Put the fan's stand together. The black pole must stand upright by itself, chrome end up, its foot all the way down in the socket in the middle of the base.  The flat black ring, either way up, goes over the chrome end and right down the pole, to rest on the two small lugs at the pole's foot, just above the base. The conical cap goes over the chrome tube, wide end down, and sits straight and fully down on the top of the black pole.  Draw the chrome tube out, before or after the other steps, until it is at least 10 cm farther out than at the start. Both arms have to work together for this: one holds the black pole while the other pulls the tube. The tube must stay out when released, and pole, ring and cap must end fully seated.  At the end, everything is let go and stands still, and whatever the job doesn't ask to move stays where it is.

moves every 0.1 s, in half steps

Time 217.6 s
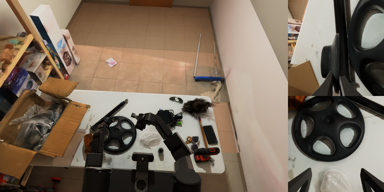C556 R490811391446582516527499596069e573782331 L422836407481569570547569445008e415799298

L500494492
L497494494
L497494494
L497496494
L497496494
L497498494
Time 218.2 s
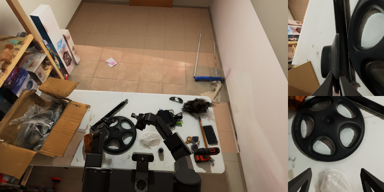C556 R490811391446582516527499596069e573782331 L422835406481568570546570444008e414799297

L499498499
hold
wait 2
L520494497507514498493
L539490490516528498493
L545494482517532500493
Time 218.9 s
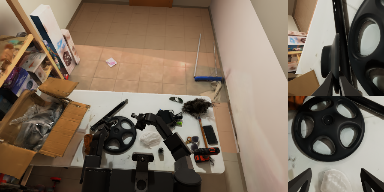C556 R490811391446582516527499596069e573782331 L427833405493563578540573445008e411798294

L543498480516532501493
L543492486517532500493
L542488487518532501493
L542492485518532501493
L545498485516532498493
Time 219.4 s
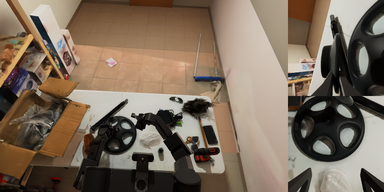C556 R490811391446582516527499596069e573782331 L440830402519548586525582449008e405795290

L543498483514532500493
L541496486516530501493
L539500485516530501493
L541506483514532500493
L538510483514530500493
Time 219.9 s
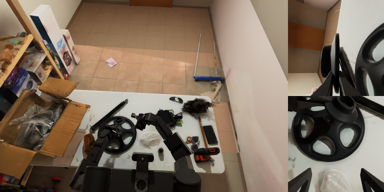C556 R490811391446582516527499596069e573782331 L453825399547531583513590459008e401793290

L531514488513528501493
L535512489513530501493
L534512491514530502493
L532504498516528501493
L533502500516528501493
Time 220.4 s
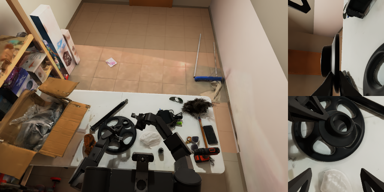C556 R490811391446582516527499596069e573782331 L465824393570517569504596472008e401792293

L534504499516528501493
L535506498516528501493
L538504497516528498493
L542504499516528498493
L528510505508516500493
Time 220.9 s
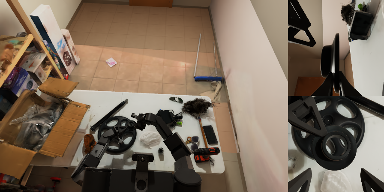C556 R490811391446582516527499596069e573782331 L475822390587506549500599488008e403792300

L524508506506512500493
L525506499508518500493
L531504502508518500493
L520504508503508500493
L514506505503506500493
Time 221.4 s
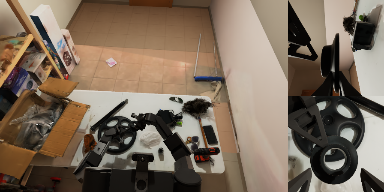C556 R490811391446582516527499596069e573782331 L480821389593502538500600495008e406792305

L514506502506508500493
L519506507503508500493
L520502508503510500493
L519502507506510500493
L519504507506508500493
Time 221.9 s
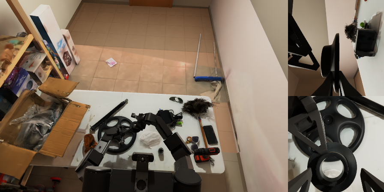C556 R490811391446582516527499596069e573782331 L483821387596500528500600500008e408792308

L514506505
L509508508
L504506507
L504506507
L506504508
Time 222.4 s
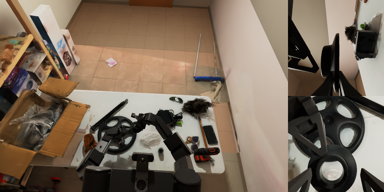C556 R490811391446582516527499596069e573782331 L484821387596500527500600501008e409792309

L506504508
L504502507
hold
hold
hold
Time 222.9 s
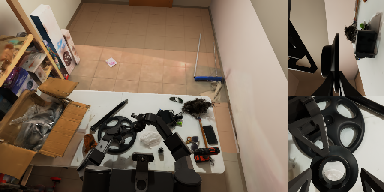C556 R490811391446582516527499596069e573782331 L484822388596500528500600500008e409792310

hold
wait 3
R499512499
R497524497
R500532494
R500534492
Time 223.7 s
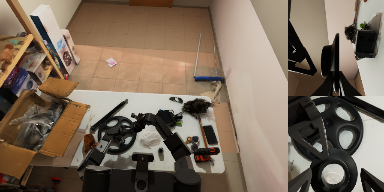C556 R489811392444581518527497596069e572782331 L484822388596500528500600500008e409792310

R501536493
R501538490
R500538489
R498540487
R498540484493500499500
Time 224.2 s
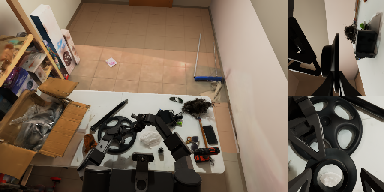C556 R490814393444581519528497596069e572782332 L484822388596500528500600500008e409792310

R500534483493500499500
R501530484494500497500
R500526486
R500526486
R500526486
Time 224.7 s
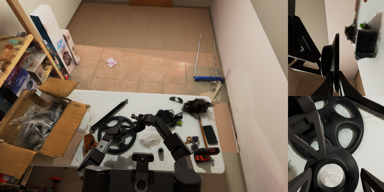C556 R490816392445582518528498596069e572783331 L484822388596500528500600500008e409792310

R501522487
R500510494
hold
hold
hold
R500500500500500500460
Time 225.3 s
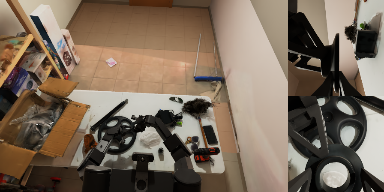C556 R490818391446582517528499596063e572783330 L484822388596500528500600500008e409792310

R500500500500500500460
R500500500500500500460
R500500500500502500460
R500500500500500500460
R500500500500500500460
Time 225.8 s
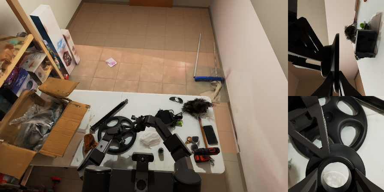C556 R490818391445582516527499596049e572783330 L484822388596500528500600500008e409792310

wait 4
L500500500500500500523
L500500500500500500523
L500500500500500500518
hold
hold
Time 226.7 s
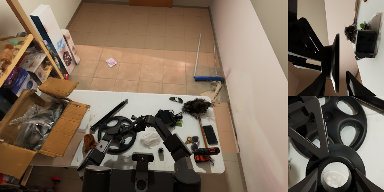C556 R490818391446582517527499596049e572783330 L484822388596500527500600500029e409792309

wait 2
L471500492
L442502486497498500500
L417502483496494502500
L432506485497494503500
R505520480500512500490 L452508493492488500500
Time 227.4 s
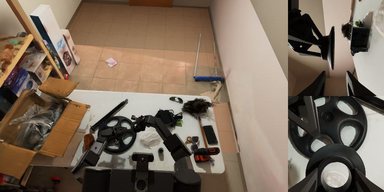C556 R491819391447583518530499595049e572784329 L472824386595503530498600497029e403790306

R513542460500526500490 L458506507484478499500
R508540447500518503490 L460504501486482500500
R513530454502520504490 L456508500486482503500
R528524474507528501490 L458508510483476500500
R522520471506522503490 L468500505487482499500
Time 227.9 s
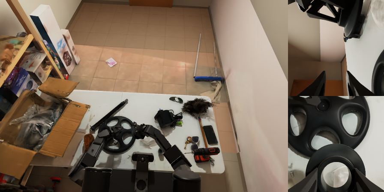C556 R492831380451583528549500587049e573795314 L464827389588510547499598482029e399789301

R517536453500520500490 L465504502487484502506
R522532463503528500490 L458506507484478502506
R516524466503522503490 L463504504487482502500
R516532460501520501490 L465506502486482500500
R523532467504528501490 L462506508483478500500
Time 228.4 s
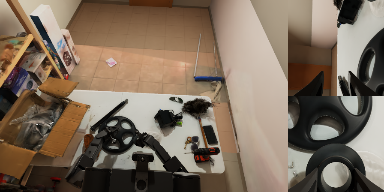C556 R496842371459583538567499574049e572802297 L456831392578519560501595468034e396788297

R516526466503522503490 L465502505487484502500
R514532459501522501490 L463502504487482502500
R520530467504528501490 L459506508484476502500
R512526464500520503490 L468504502487484502500
R505536466500518503490 L463506504484482502505
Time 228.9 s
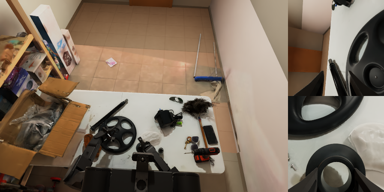C556 R501853360467583546581499559048e571806282 L448835394566531569505589455035e394787294

R507540481504520501490 L455508510480474501505
R505534483499512501490 L468500505489484500500
R507542484496506499490 L468504505487482502500
R509538503 L456512508480474503500
R506544505 L451510511480472503500
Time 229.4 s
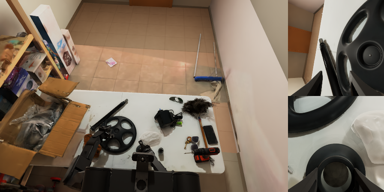C556 R501862357469582549585500553048e568807277 L438840397548545575514580442038e393786294

R504544504 L452510513479472502500
R506526508 L452508516480472501506
R506508508 L452506518480470501506
R507508507 L453506524480470501505
R507508507 L455508524480470501500
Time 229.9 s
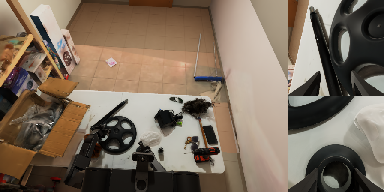C556 R501865357470581550585500552049e567807277 L425844400527563573528568432043e394787295

R509508508 L451518520477468501500
R507508507 L451520517477468501500
R509508505 L451522517477468501500
R509508505 L451520517477470501500
R509508505 L451522517477468501505
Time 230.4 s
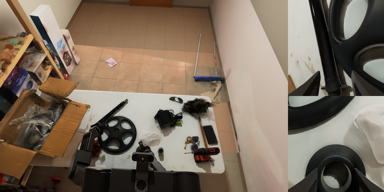C556 R501865357470581550585500552049e567807277 L414849403507577564542556429044e398788301

R509508505 L448522517477468501505
R509508505 L473514511486480498500
R509508505 L475514509487482496500
R509508505 L472518504484480499500
R509508505 L471518508484480499500
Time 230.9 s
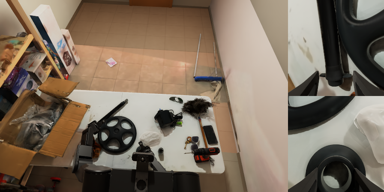C556 R501865357470581550585500552048e567807277 L404853406492586551556546431048e401787309

R509508505 L486508509491488497500
R509508505500500497523 L487508505493488496500
R509508505500502497523 L487512499491488497500
R509506505500502497521 L487512502491488497500
R500490511 L487508505493490499500
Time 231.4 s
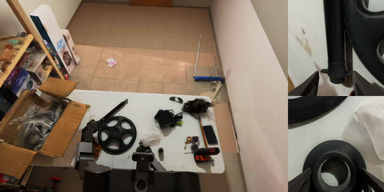C556 R502867356471583548585500552069e567807277 L400855407487589544562542433048e403786314

R497490511 L487508505493490499500
R499490510 L487508502493490499500
R499490510 L492508503494490497500
R499492507 L497506500497494497500
R499494504 L501504499
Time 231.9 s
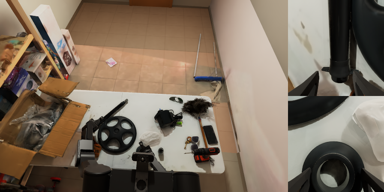C556 R502867357471582549585499552069e567807277 L398856407484591539565539435048e404785317

R500498503 L501504499
hold
L501504499
hold
hold
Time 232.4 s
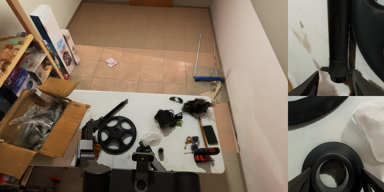C556 R503867357471582549585499552069e567807277 L398856407485591539566538435048e404785318

hold
hold
L499520507
L497536511
L496542504
L496540499493502502500
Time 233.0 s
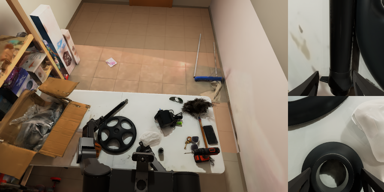C556 R503867357471582549585499552069e567807277 L398861410487590541567538437048e406783322

L491536497494502503500
L492528500
L494522497
L494520497
L492518500
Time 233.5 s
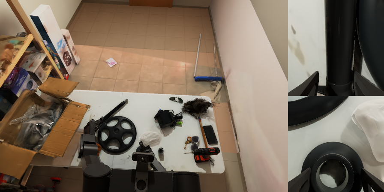C556 R503867357471582549585499552069e567807277 L397866412487591540567538436048e408779329

L492518500
L492516500
L493514496
L493510493
L494508492
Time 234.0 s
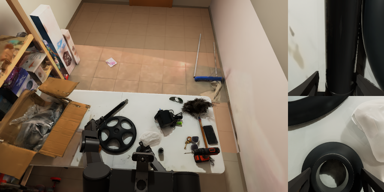C556 R503867357471582549585499552069e567807277 L396868413486591540567538436048e411775336

L494504492
L497504494
L496502496
L497502497
L496500499
L497500497
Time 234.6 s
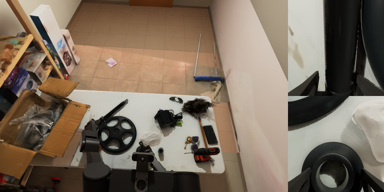C556 R503867357471582549585499552069e567807277 L396868413486591539567538436048e411774336

hold
hold
hold
hold
L499502499500500500460
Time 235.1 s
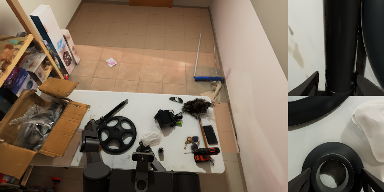C556 R503867357471582549585499552069e567807277 L396868413485591539566538436048e411774336

L499502499500500500460
L499500499500498500465
L499498501500498500465
L500500500499498499465
R501466499506496505500 L500484500492496512490
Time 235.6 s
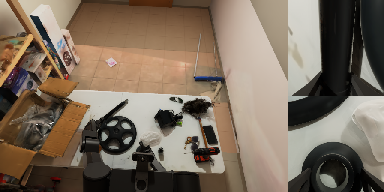C556 R502866357471582549585499552069e568807277 L395868412482592536566538435036e411775336

R503432497512492511500 L496468496485490527490
R505430494522490518500 L509452514492494529490
R522464482525488518500 L513446521492494529490
R524498465517488516500 L516444524491494530490
R522504465517488516500 L519448521490494529490
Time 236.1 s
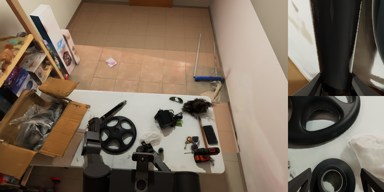C556 R502853359454565561580501560069e575805274 L393861409456588520561545435036e413779332

R519502474519486518500 L515444522492494531490
R520508473517486516500 L512444522494496533490
R525516471517488514500 L513450521502500535490
R523524467516488512500 L513452521510504537490
R523528464516486512496 L517458516517508535490
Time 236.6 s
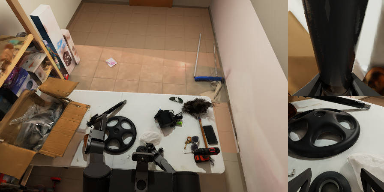C556 R504846359435534568572500569069e584803273 L393848412428568516545562436036e418781334

R523528467516486512500 L516466509519510532490
R519532471504490504500 L517472508521512531490
R512532476496496496500 L516470509521512531490
R505518486 L517474508521512531490
R504516484 L516474507522514529490
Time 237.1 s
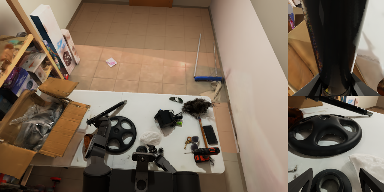C556 R506848357431527567569500572066e586802273 L394841413414540533519583447036e419786329

R502516483 L517476505521512528490
R502516483 L516474507522512529490
R504514487 L516476507521512531490
R505510491 L513476507521510531490
R503506494 L514476505523510525490
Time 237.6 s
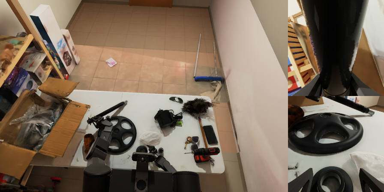C556 R506849355430528566569499573066e587801273 L397835413412508547490593464036e421788326

R501504496 L514476505525512521490
R500504497 L520476505526510505490
R500502497 L524480506522508491490
L529478508522508485490
L523474513519506488490
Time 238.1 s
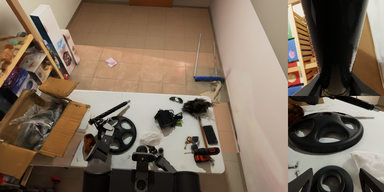C556 R506850355430529566568499573066e587801273 L401834411416498555484597479036e421790324

L517468516519504488490
L516468515519504485490
L520470514521506484490
L519470512521506484490
L512472511517504485490
